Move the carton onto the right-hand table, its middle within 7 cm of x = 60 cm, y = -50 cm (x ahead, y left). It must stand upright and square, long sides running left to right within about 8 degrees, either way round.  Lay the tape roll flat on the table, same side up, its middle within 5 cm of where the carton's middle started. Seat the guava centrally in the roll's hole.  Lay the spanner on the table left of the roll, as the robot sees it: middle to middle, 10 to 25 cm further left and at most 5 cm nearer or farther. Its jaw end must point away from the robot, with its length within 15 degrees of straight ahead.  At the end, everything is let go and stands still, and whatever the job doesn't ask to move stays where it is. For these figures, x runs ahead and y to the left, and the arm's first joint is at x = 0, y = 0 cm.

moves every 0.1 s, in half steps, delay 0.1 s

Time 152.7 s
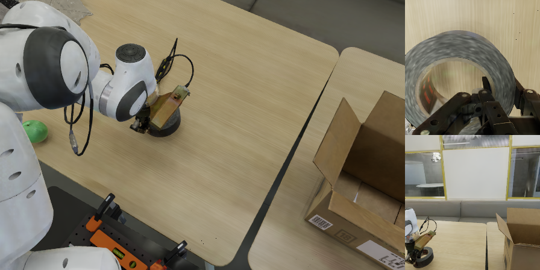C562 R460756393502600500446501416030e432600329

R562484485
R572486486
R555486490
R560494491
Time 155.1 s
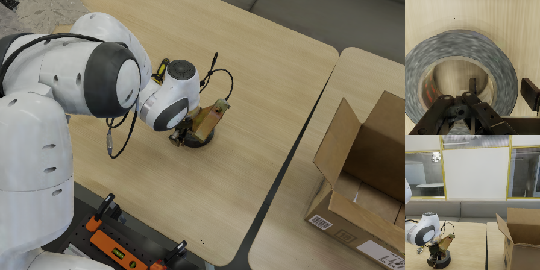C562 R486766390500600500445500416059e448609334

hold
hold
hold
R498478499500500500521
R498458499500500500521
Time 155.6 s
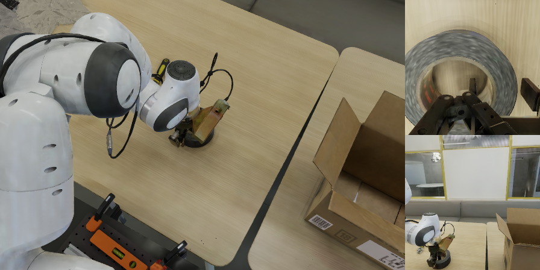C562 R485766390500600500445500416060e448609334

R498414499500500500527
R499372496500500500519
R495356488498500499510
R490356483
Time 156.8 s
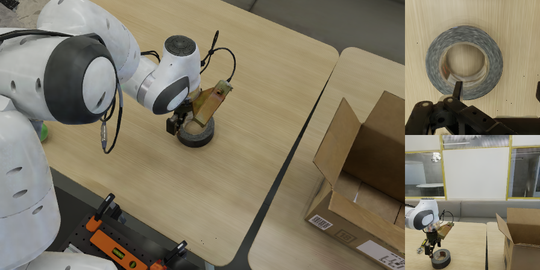C562 R486745390500600501446501416089e443595324

R497490495
R499492498
hold
hold
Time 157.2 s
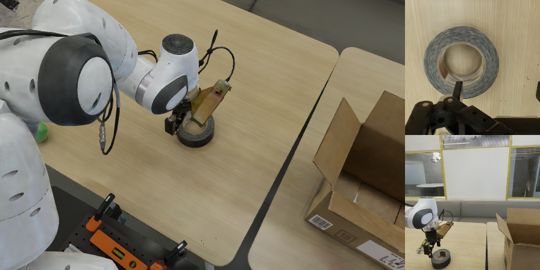C562 R485743390500600500446501416089e443593323

hold
R501504502
R501504502
R501504502
R501504502
R501504502
R501504502
R501504502
R501504502
R501504502
R501504502
R501504502
R501504502
R484504512e495504505
R436502537500492500500e475506508
R364500567500484500500e447508513
R278500594500476500500e415510517
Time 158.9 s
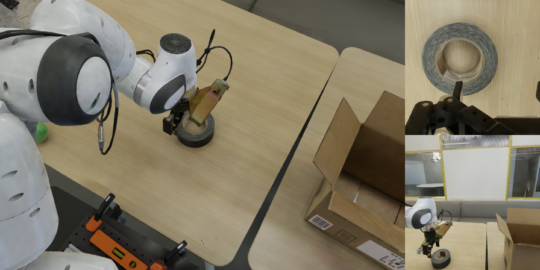C562 R481743391500600500448500415089e441593323

R312500576498482499500e426510513
R266502570498476499500e408514511
R226502555498472499500e396516503
R291500537498478499500e421514502
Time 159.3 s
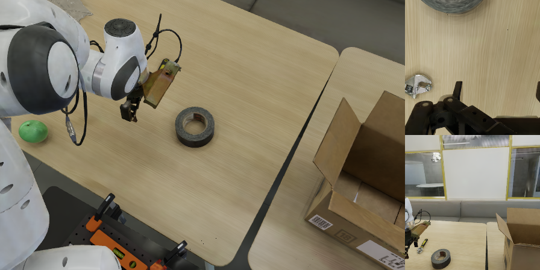C562 R448742402499600501459500409089e429594324

R242500522498476499500e405514493
R215498496499472498500e397516483
R285498492499480498500e423514488
R263498472501478498500e414514479
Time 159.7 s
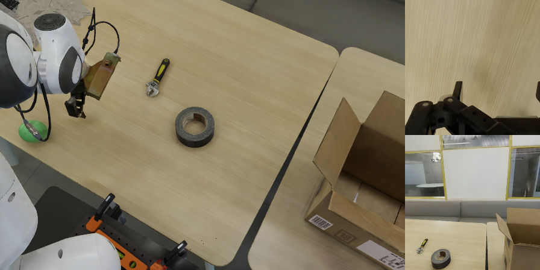C562 R407742405499600500473500404089e415595322

R276498455501478498500e420514474
R289498446499480498500e425514472
R336500454499484498500e442512478
R409500476499492498500e464510488
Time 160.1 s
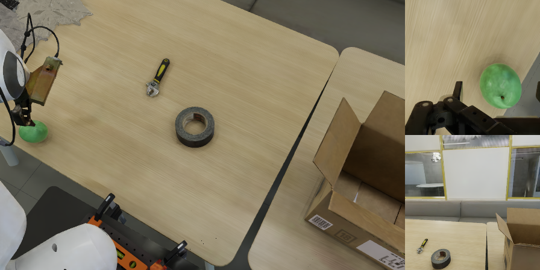C562 R371741397499600500486500401089e403596318

R470502496
R506502510
R513502514
R508502510
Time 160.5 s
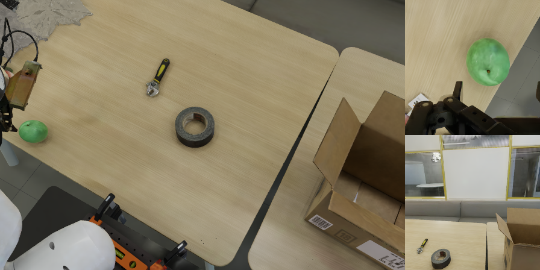C562 R363741394499600500489500401089e399597316

R502500507
R498500506
hold
hold
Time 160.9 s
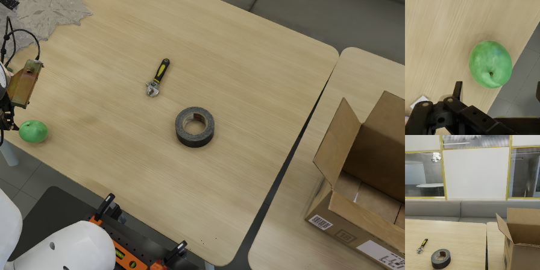C562 R364741395500600500488500401089e400597316

hold
hold
hold
hold
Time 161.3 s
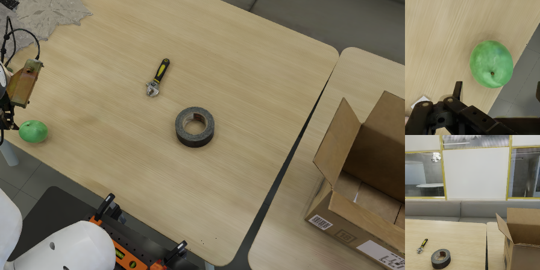C562 R364741395500600500488500401089e399598317

hold
R501528496500492500500
R502558494500482500500
R501584496502480501500
R496602501503480503500
R492602506503486505500
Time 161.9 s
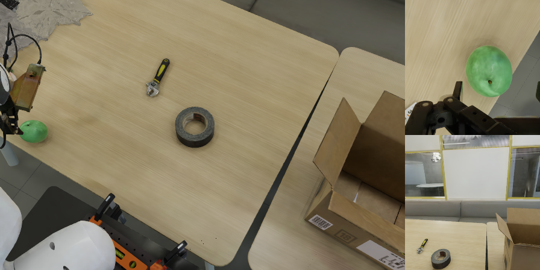C562 R365748394502600499493499400089e398601319

R491596510503490505500
R490572514505492505500
R490552516504494507500
R488534513504494507500
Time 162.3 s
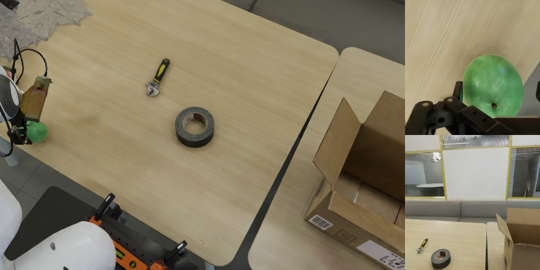C562 R365761393503600499496499400089e395609324

R489524511504496507500
R489514510504496507500
R490510508504496507500
R490506508502496507500
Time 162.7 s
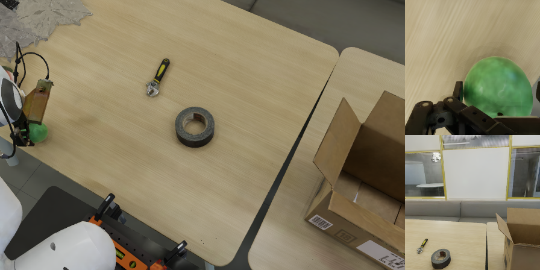C562 R365765394503600499496499400089e394612325

R490504508502496507500
R490504506502496507460
R491504504502496507460
R493502504502496507460
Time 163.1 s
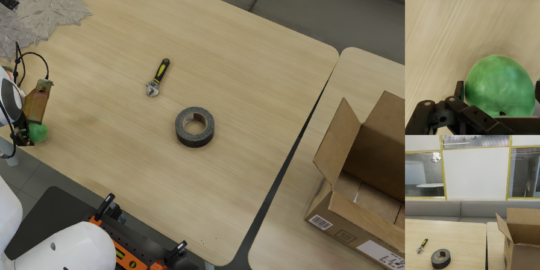C562 R365765394503600499497499400086e394613325

R497502503501498504460
R498502499501500504460
R498502499501500502460
R499502498501500502460
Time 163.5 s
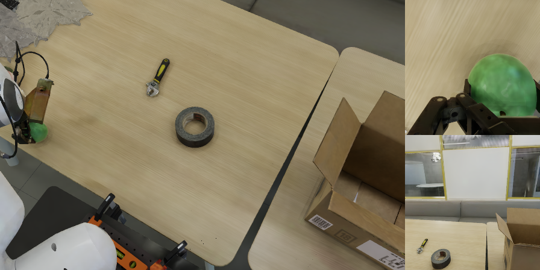C562 R364765395501600500498500400069e395613326

R499502496
R499502496
R499502496
R499502496
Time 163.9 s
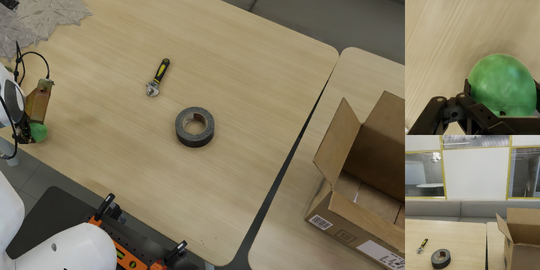C562 R364765395500600501498501400069e395613326

R499496496
R501492496
R501474496
R501454496
R518416496
R538380496
R540390490
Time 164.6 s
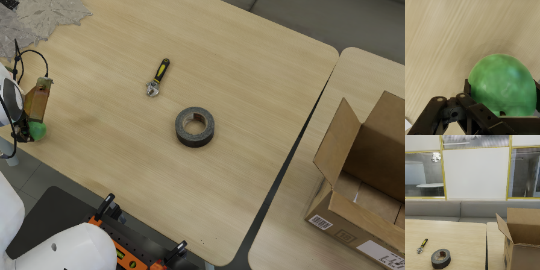C562 R363762396499600502498502400069e396611326

R539412486495500497490
R530442479493500496490
R522466479493500494490
R520478480495500495490
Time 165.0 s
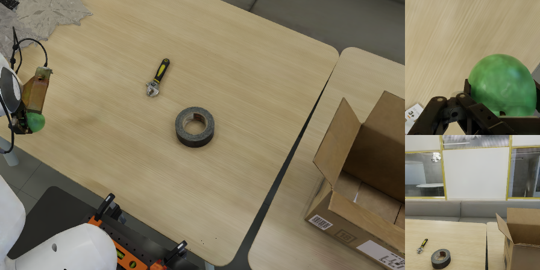C562 R366753397498600502498502400069e399604322

R517480484495500495490
R515478490
R510478494
R505484497
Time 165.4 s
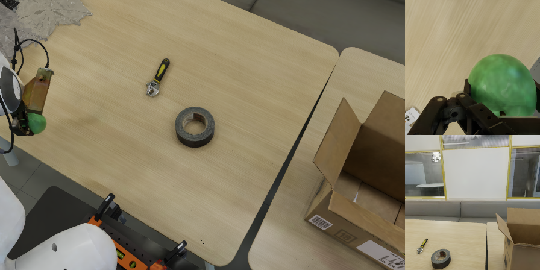C562 R368751395499600500498500400069e400602321

R502492499
hold
R499506502
R499506502
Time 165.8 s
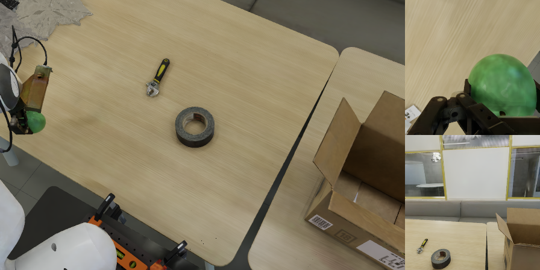C562 R368749394500600500499500400069e400601320

R499506504
R498506506
R498506506
R498506506
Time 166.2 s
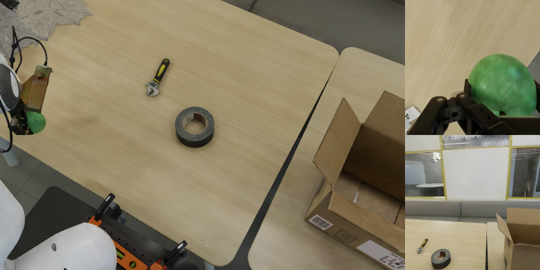C562 R369749394500600500498500400069e400601320

R498506506
R498506506
R498506506
R497504505
R497504505
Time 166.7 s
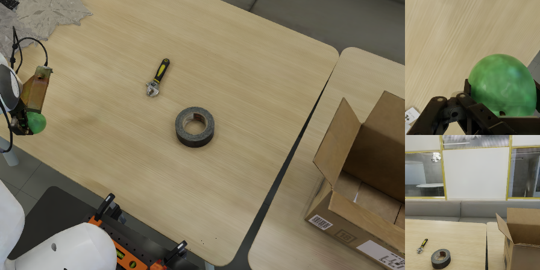C562 R369750394500600500498500400069e400601320

R496502507
R496500507
R497500505
hold
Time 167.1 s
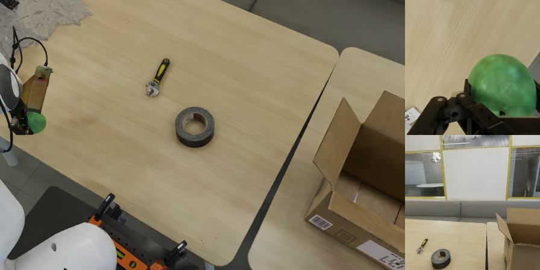C562 R369750394500600500498500400069e400601320

hold
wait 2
R525500500500510500490
R549498501500520500490
R578498502500530500490
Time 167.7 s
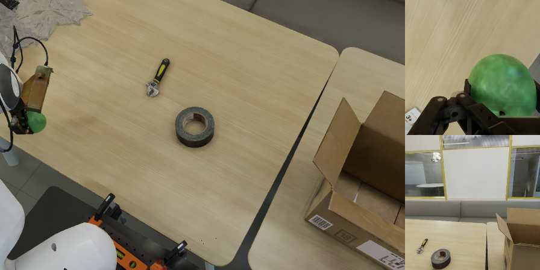C562 R369750395501600500496500400069e400601321

R596496499499536502490
R589494493499536504490
R589490486499538504490
R587484484500538506490
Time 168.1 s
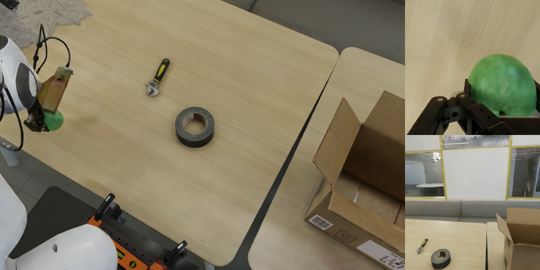C562 R381751398502600500482501402069e403601322

R577480481500536506490
R580476480500538506490
R584476479498540506490
R578476479499536504490
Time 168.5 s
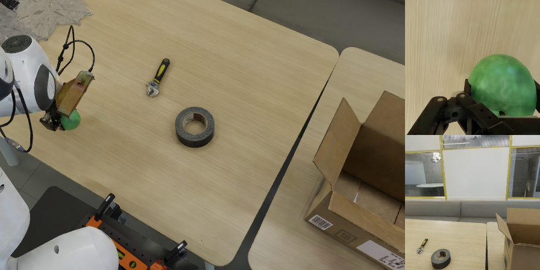C562 R396752399502600500463501407069e407600323

R582476480501538504490
R584478481500540506490
R576478481500536506490
R579478482500538506490
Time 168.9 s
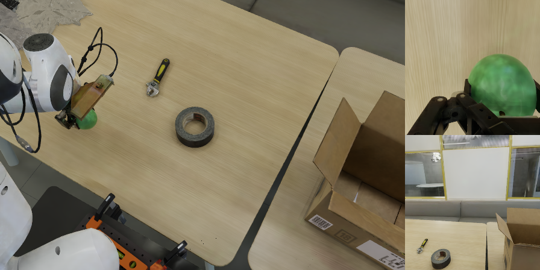C562 R409751399503600500447502415069e411599324

R583478483500540506490
R575480483500538506490
R577480483500538506490
R579480484500540506490
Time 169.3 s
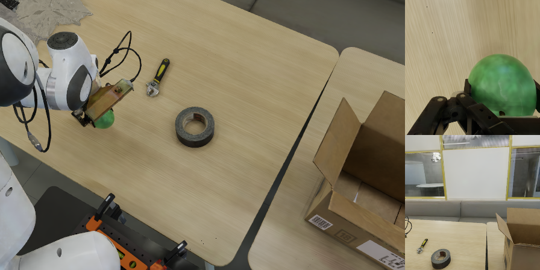C562 R422750399503600500432502426069e415598325

R571480484500536506490
R575480483500538506490
R577480483500540506490
R569482481500538506490
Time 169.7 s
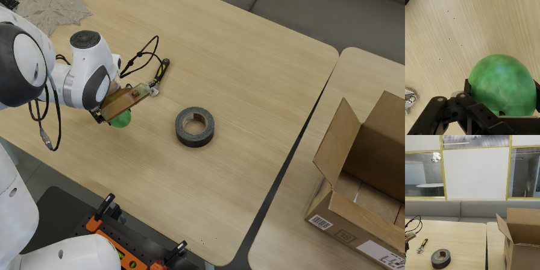C562 R435750400503600500420503440069e419598326

R573482482500538506490
R575484483498540506490
R567486483498536508490
R570488486498538508490
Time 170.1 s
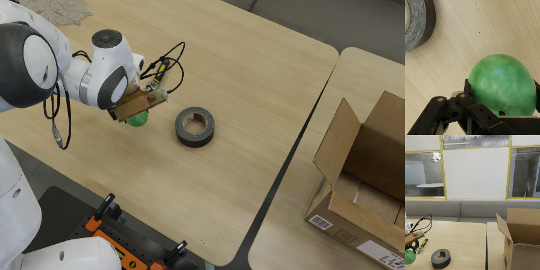C562 R449749400504600501411504455069e423598326

R572490488498540508490
R566490493498536508490
R569492496497538510490
R573496499497540510490
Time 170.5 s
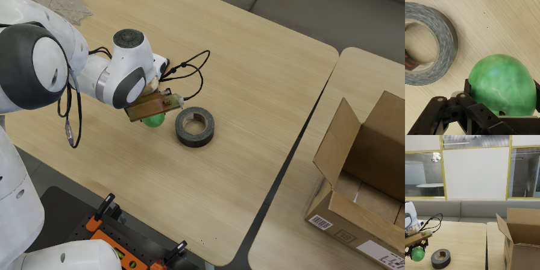C562 R461747399504600501404504472069e427598327

R568498500498538508490
R574500501498538508490
R576502502500540508490
R567502504500536508490
